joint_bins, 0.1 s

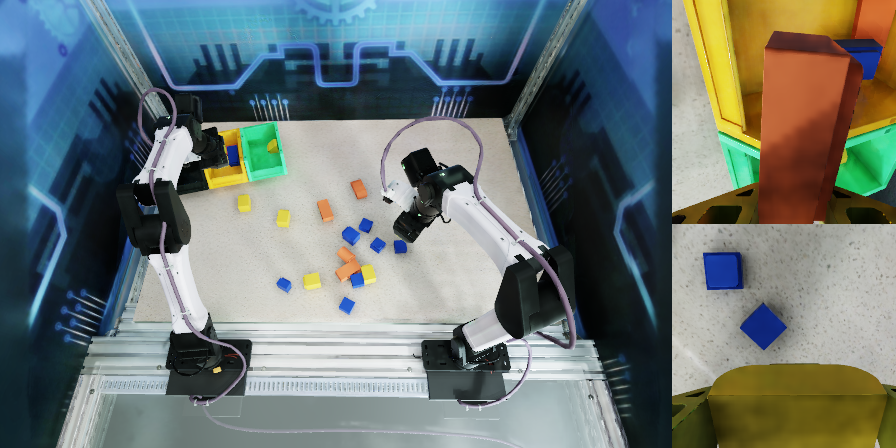R joints 22 87 71 -60 1 -29, 292 -190 150, 23 8 -97, 77 -63 13, 63. L joints 5 123 110 -52 10 -98, 518 319 138, 42 -14 -90, 90 21 39, 20. Camera -159 -27 943, 49 3 -87, 1 -100 -3

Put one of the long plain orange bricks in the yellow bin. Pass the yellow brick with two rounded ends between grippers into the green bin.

131 127 128 130 128 133 126 128 136 141 122 128 128 17
